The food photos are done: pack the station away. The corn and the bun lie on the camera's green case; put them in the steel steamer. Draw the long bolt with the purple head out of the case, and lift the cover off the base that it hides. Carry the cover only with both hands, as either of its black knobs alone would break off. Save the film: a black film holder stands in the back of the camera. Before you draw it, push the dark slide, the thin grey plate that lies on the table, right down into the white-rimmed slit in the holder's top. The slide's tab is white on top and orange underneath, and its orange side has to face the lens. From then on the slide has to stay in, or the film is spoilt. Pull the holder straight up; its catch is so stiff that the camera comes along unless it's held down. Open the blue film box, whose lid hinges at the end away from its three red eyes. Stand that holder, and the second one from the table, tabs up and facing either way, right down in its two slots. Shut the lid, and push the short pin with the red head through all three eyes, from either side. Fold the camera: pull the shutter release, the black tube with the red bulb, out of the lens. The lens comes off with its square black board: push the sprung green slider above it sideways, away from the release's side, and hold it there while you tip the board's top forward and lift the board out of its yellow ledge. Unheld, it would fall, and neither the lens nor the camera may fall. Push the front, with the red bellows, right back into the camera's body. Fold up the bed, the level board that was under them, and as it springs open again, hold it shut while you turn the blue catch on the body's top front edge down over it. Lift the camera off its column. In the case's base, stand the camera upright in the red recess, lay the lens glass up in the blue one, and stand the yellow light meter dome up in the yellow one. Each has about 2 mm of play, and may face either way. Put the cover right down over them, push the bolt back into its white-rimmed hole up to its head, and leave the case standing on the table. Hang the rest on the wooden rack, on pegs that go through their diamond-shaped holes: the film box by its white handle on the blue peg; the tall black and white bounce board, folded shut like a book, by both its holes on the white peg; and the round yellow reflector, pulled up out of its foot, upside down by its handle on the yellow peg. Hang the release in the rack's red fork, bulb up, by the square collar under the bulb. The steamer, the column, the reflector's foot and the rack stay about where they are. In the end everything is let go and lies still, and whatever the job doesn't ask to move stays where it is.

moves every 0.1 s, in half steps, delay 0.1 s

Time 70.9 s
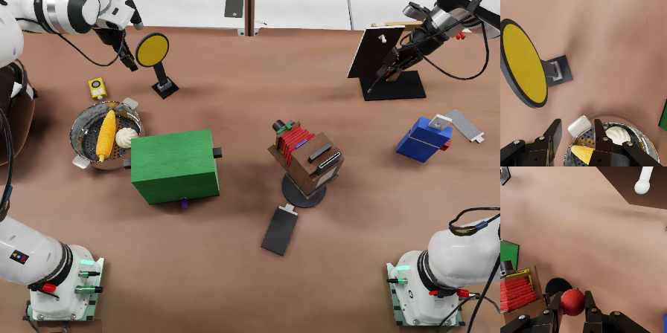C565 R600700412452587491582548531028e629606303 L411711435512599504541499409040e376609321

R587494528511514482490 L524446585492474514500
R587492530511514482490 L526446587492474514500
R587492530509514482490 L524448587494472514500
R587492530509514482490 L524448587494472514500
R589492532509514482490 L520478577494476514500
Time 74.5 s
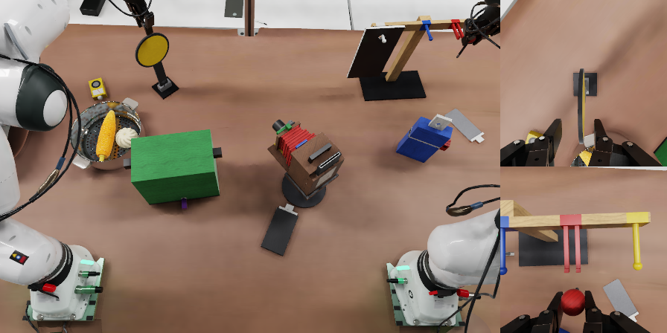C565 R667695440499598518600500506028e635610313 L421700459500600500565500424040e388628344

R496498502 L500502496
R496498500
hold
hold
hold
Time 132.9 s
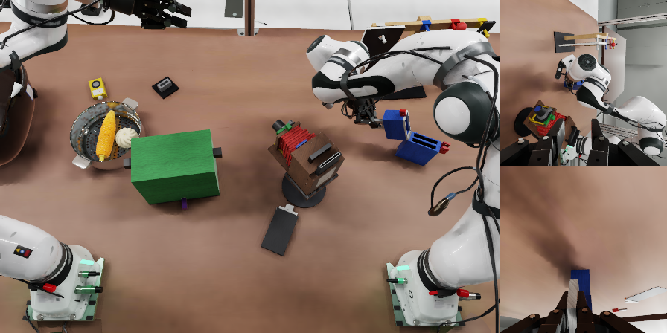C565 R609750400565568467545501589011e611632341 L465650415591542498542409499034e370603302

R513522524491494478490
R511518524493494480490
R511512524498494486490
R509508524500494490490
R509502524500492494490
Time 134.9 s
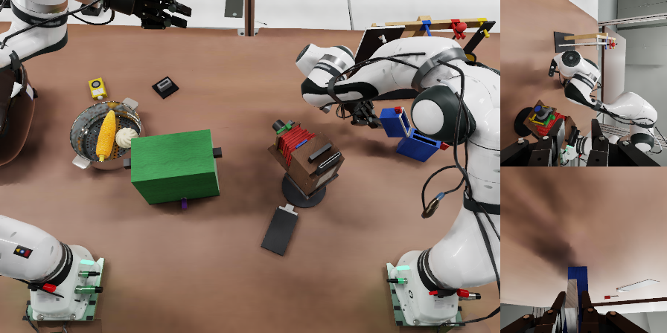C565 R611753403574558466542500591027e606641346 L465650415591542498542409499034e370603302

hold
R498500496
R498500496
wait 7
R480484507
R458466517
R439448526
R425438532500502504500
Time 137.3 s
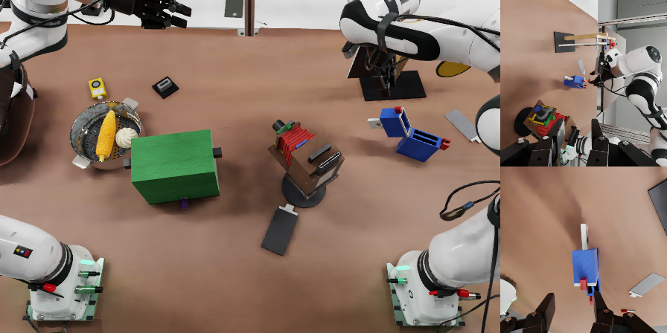C565 R608708404538586466552511585048e620615322 L465650415591542498542409499034e370603302

R581480448511522534500
R577488452511522530500
R577492456513522530500
R577490460515522530500
R555492466513518522500
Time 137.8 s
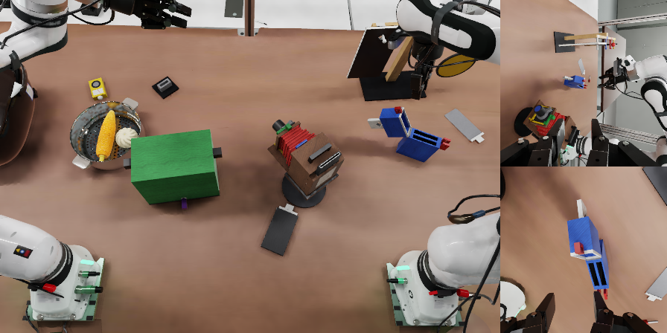C565 R625703397517593467561517577048e626607306 L465650415591542498542409499034e370603302

R555492468515518520500
R555494470517518522500
R565496470519520523500
R553496474517516520500
R559496474519516517500
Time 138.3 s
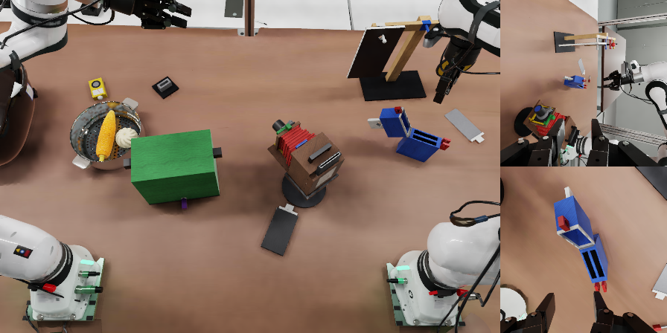C565 R640702393503596472567519572048e629604297 L465650415591542498542409499034e370603302

R559498476520518517500
R567498476523520519500
R551498479519516517500
R555500478520516517500
R560502482524516517500
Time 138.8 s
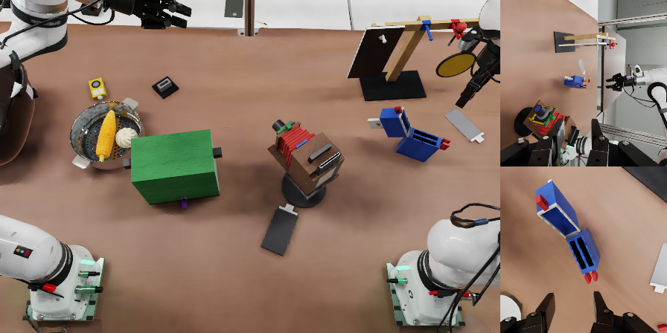C565 R654702389492598480572519566048e631603290 L465650415591542498542409499034e370603302

R570504482527518519500
R554500482522516515500
R556502484524516515500
R558504488528516517500
R568508488531518519500
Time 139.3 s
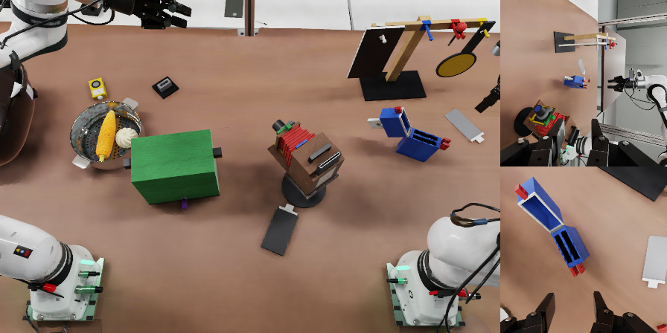C565 R668703387482598493576518562048e632603286 L465650415591542498542409499034e370603302

R552504489524514515500
R554506488526514513500
R556508492530516515500
R562512494534516515500
R572520490536518517500
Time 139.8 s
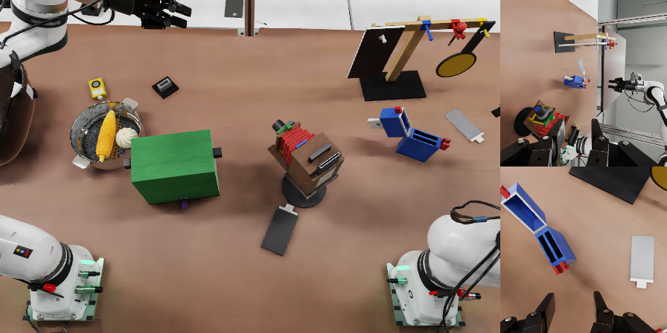C565 R681706385473596508579517559048e635603284 L465650415591542498542409499034e370603302

R576526490538518517500
R570530494534516515500
R570542498534514515500
R568554504534514515500
R568562506532512513500
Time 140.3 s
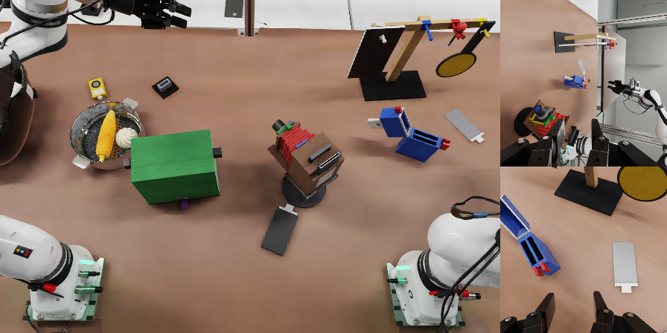C565 R694711382465588531582513555048e638603284 L465650415591542498542409499034e370603302

R564574506530512513500
R560582508530510511500
R558586510530510511500
R548566509522508507500
R544566509522508507500
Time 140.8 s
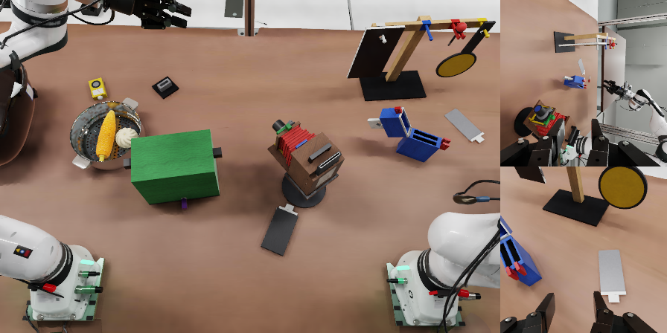C565 R704725382459577549584510554048e646606294 L465650415591542498542409499034e370603302

R544564513526506509500
R546570515530506511500
R546558511522504507500
R550566511522504507500
R550570517524506509500
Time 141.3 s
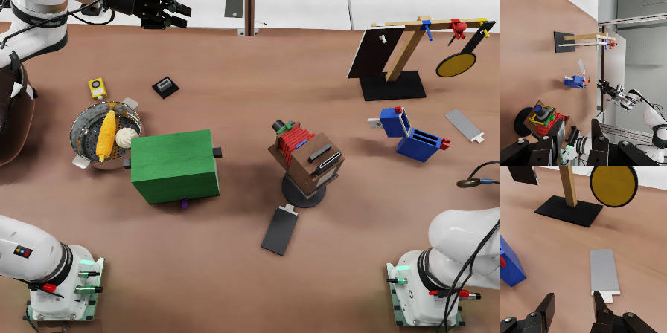C565 R708738381456567560584506554048e655611306 L465650415591542498542409499034e370603302

R553578519528506511500
R546566513522506509500
R546572517524504509500
R543570523524504509500
R541568527526506507500
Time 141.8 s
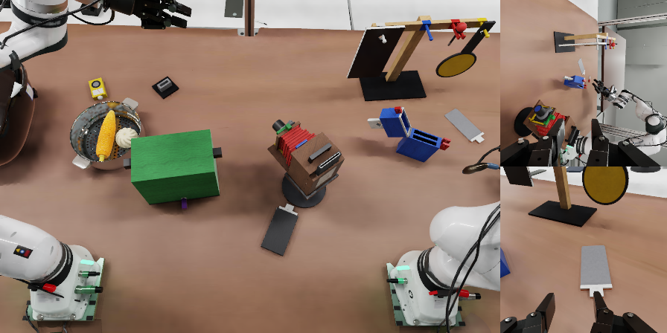C565 R713751382454556569584504554048e667622317 L465650415591542498542409499034e370603302

R541564523524506507500
R531552527518506505500
R523538531514506504500
R515524536510504504500
R511514534510504502500
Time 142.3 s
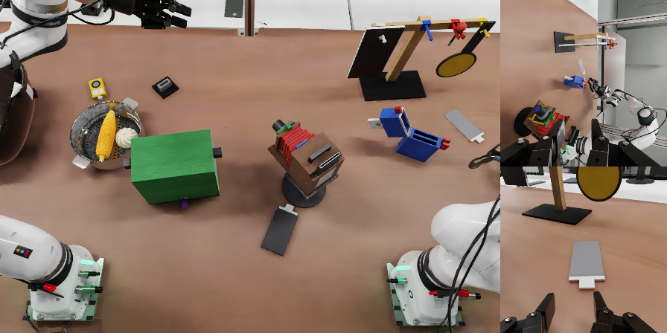C565 R716763385452547574584501554048e677633322 L465650415591542498542409499033e370603302

R513508530508506502500
R513508526508506502500
R515510522508506502500
R515512522508506502500
R515510520508508502500
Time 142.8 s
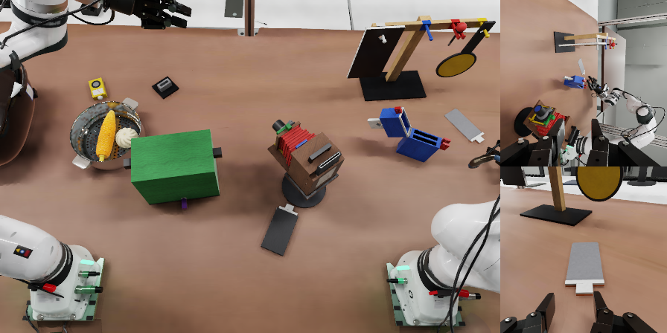C565 R715765388451545575584501554048e678636324 L465650415591542498542409499033e370603302

R514506516508508502500e518512491
R516502512506506502500e518508489
R520500509506506500500
R522500507504506500500
R520502505504506500500
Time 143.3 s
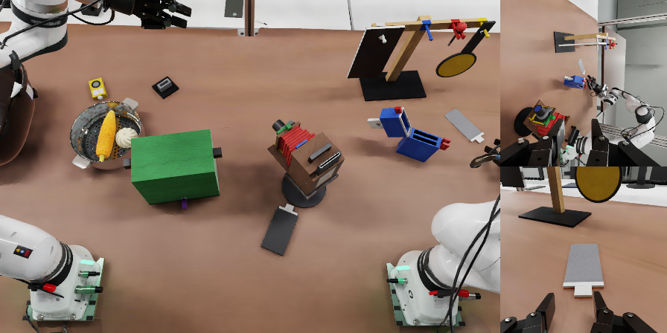C565 R714766390451543576584501554048e680637324 L465650415591542498542409499033e370603302

R514502506502506500500
R510504506
R506504504
R502502504
hold
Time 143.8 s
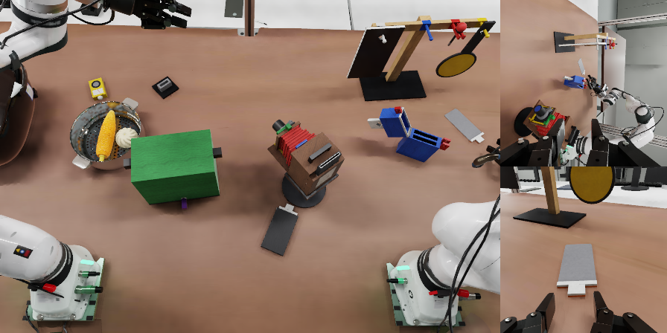C565 R716766390453542578586500552048e681638323 L465650415591542498542409499033e370603302

hold
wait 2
R490506514
R483514526
R481516527
R477520527
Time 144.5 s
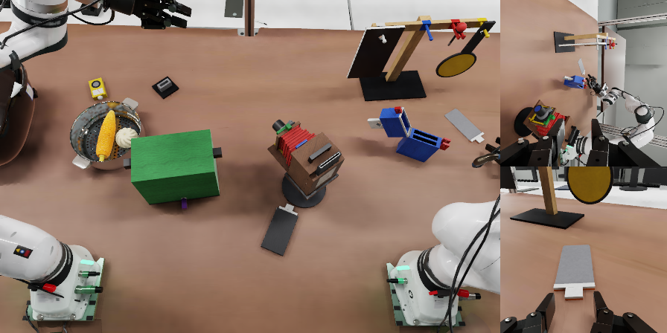C565 R716767393454542578586500551048e681638324 L465650415591542498542409499033e370603302

R481520525
R483518522
R487516520
R490512516
R494508510
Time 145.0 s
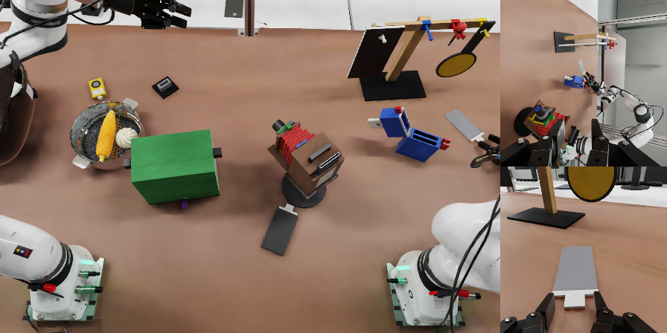C565 R713770397453542578586500551048e680640326 L465650415591542498542409499033e370603302

R496506506
R498504502
R498504502
R498504502
R498504500
R496504504
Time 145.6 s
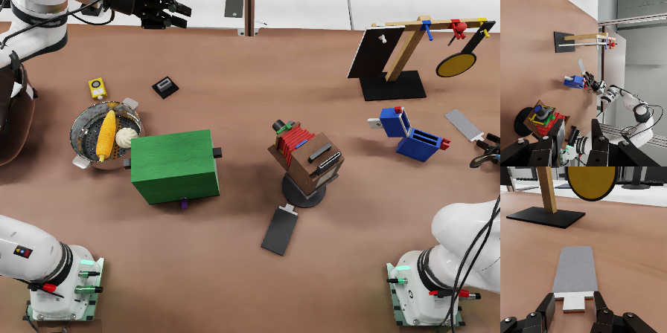C565 R712770398453542578586500551048e680640327 L465650415591542498542409499033e370603302

R496506506
R494506510
R492508510
R494506508
R498504504
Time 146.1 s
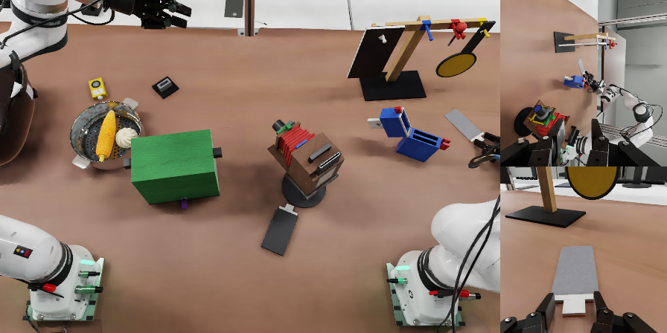C565 R711772400453542578586500552048e680641328 L465650415591542498542409499033e370603302

hold
hold
hold
hold
R502498500500500500460
R502498500500500500460
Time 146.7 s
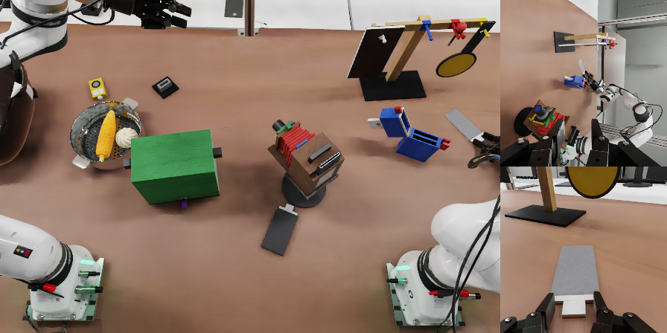C565 R711772400453543577586500552048e679641328 L465650415591542498542409499033e370603302

R500498498500500500460
R500498498500500500469
R500498498500500500474
R500498498500500500474
R500498498500500500474
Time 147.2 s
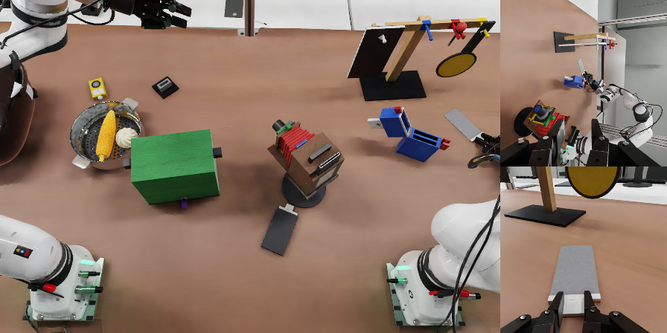C565 R711772400453543577586500552026e679641328 L465650415591542498542409499033e370603302

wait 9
R496498500
R496498500
R496498500
R496498500
hold
hold
hold
hold
hold
R498478498 L522514485494498506540
R498458498 L545526469486496514540
R498438498 L565538456479494521540
R494446494 L551532463483496520540
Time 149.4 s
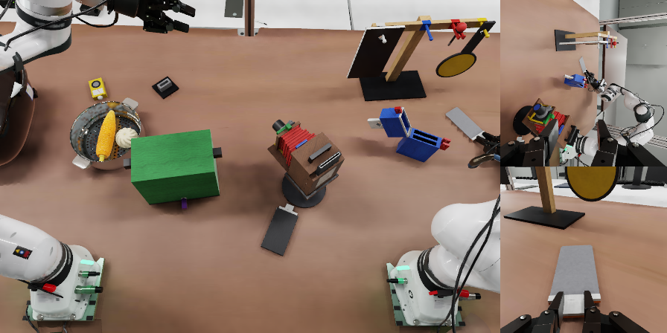C565 R711770401454542578586499552026e679640328 L469651413590543497543410502053e371603302

R488436492490504504490 L549536461481496525530
R484428488484506508490 L545540461479494527518
R480418491480506509490 L553546458477492531506
R482434491482504509490 L541538469483494524500
R480428493480506509490 L545540469483494524500
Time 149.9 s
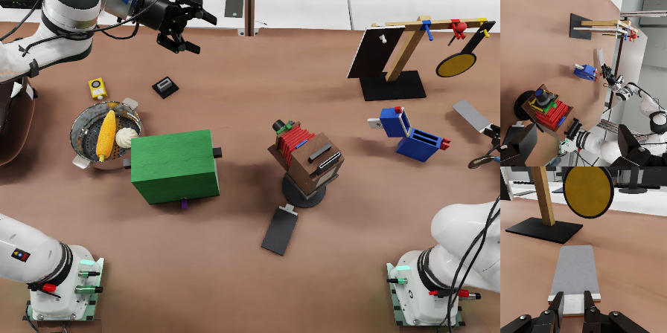C565 R711757402455544577587502550026e673631323 L480657404585552493552416513089e373603301

R478424491476508511490 L547544469479494527500
R476416493472510511490 L555550466477494531500
R478430493478510509490 L547542479483494524500
R478424495478510509490 L554542482481494525500
R476422491476510511490 L560546484479494527500
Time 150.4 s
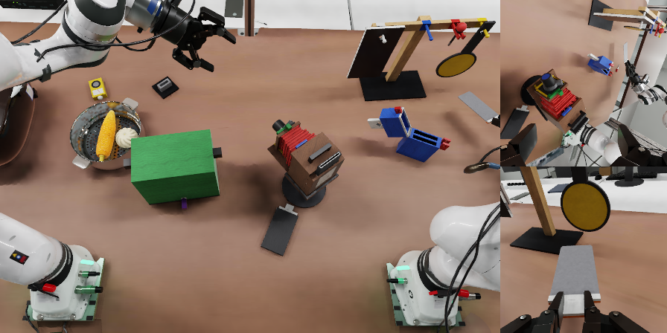C565 R709743403456551574589511545026e664620317 L489663394579560488561424524089e375603301

R478414491472512513490 L569548480477494529500
R482432493478510511490 L560538494483496522500
R480426495478510509490 L564538494483496522500
R480424493476510511490 L566540492481494525500
R480416495474512511490 L574544484479494529500
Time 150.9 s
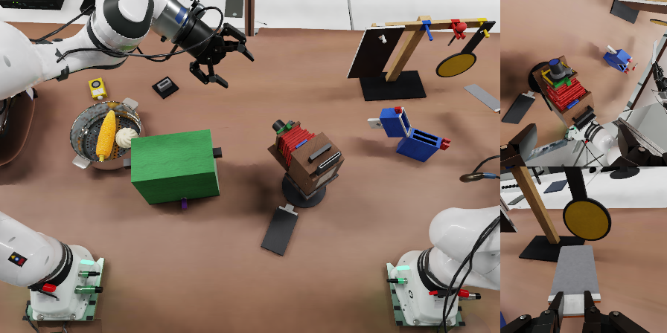C565 R706729403457558569590521538026e655612309 L499669386572567482569436533089e379604304

R484432496480510509490 L562534492483494522500
R484428496480512509490 L566536492483494522500
R482426495476512511490 L568538490481494525500
R482418495474514511490 L574544484479494527500
R488432498480510509490 L562534490483496522500
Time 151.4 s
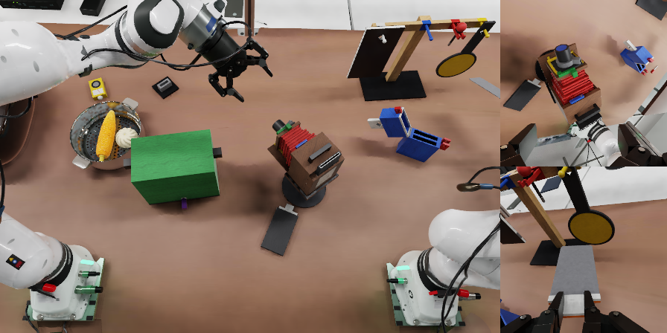C565 R703715403457564563590531530026e648608301 L509676379563573476575449542089e384606310

R490426502480512509490 L564536488481496523500
R492422502476512511490 L564538486479496525500
R490412506474512511490 L569542480475494529500
R490428508480508509490 L558534490481496525500
R488424508478508511490 L564536490481496525500
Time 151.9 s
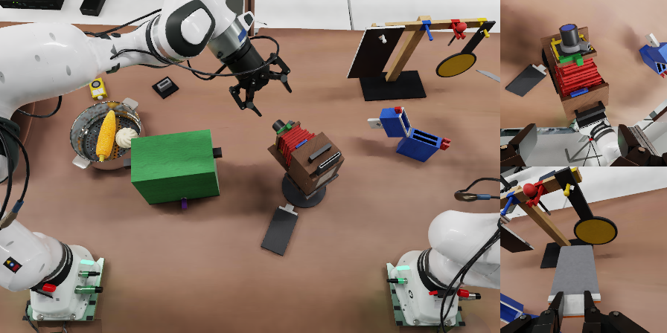C565 R701701403459570558591538519026e643605293 L520682371555577468579464549089e392611316

R486422506476510513490 L566540488479496525500
R486412506472512513490 L572544482477494529500
R490428508478508511490 L558536492483494522500
R484426506476510511490 L562540490483494522500
R480426503472512511490 L562542488483494524500
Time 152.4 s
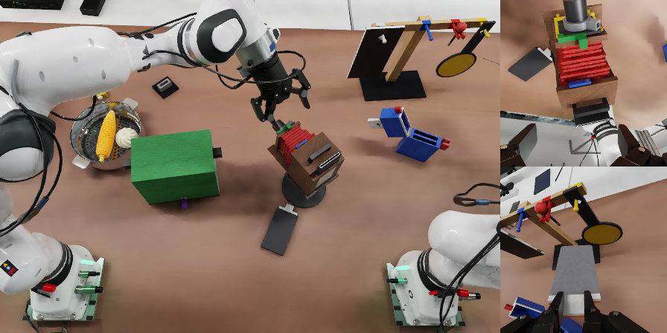C565 R698687404458574552589544509026e640604290 L531687364547578459582479554089e402618322

R474420501468516511490 L568548482479494529500
R480436503474512509490 L556538494485496522500
R472436501472514509490 L552546497489496518500
R464436495466518511490 L548554497490494516500
R468446495468518509490 L534546501492494516500
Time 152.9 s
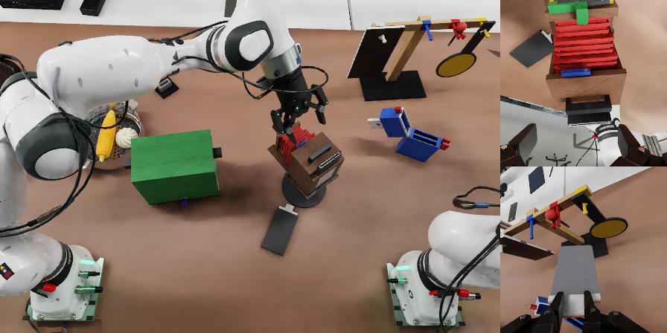C565 R693675403457579545587550495026e639604288 L541694356540578452582493556089e411627327

R456442495464522509490 L532552495494496514500
R446442492460526509490 L530556493496496512500
R458456493468520507490 L520546501498496510500
R452460491466522507490 L514532512500496508500
R446464486462526507490 L511518524502494506500
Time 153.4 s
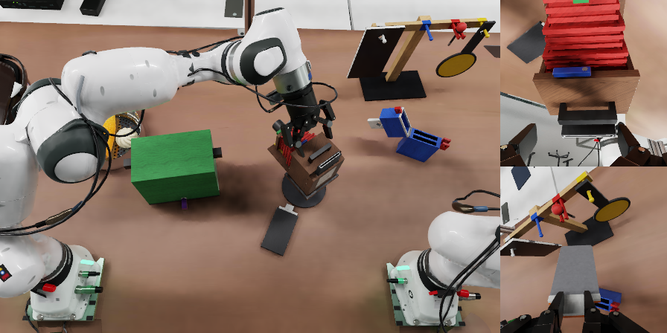C565 R683665403458584535582552475026e636603286 L546702351537577448583498556089e416633328

R435466482458528507490 L507512528502494506500
R436468484460528505490 L507510528502494506500
R444472486466524503490 L505512528502494506500
R468482489476518503490 L507510524502494504500
R478486489480514503490 L507504518
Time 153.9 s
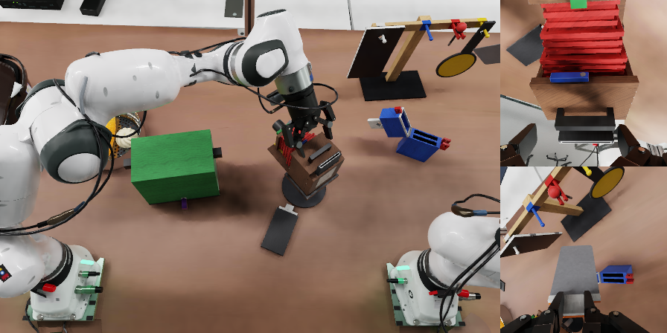C565 R671660400459588524574548453026e634603285 L547703352536579450582499557089e417634328

R482490487480514503490 L504500512
R482490489480514501490 L502498506
R480488491482512501490
R480486493484510498490 L498498496
R484486490484510500490 L496498496
